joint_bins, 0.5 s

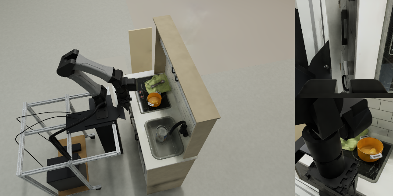R joints -16 60 29 -53 -2 -106, 151 -82 32, 11 -1 -99, 99 0 11, 0. Camera 103 -773 1135, 14 55 -82, 97 -23 0

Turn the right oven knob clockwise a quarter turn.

133 115 155 93 127 146 141
